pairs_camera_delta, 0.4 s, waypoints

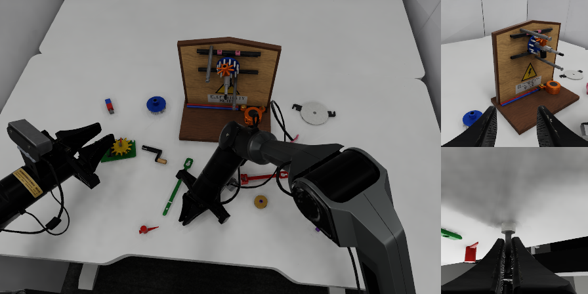R -74 156 691, -51 77 37, 68 63 -37, 4. L -217 -21 571, 62 -57 53, 78 54 -32, 31. Camera 702, 0 -50 -87

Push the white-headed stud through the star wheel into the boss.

R: position x=+0 y=+0 z=+0 grip=+17 | L: position x=+0 y=+0 z=+0 grip=+1
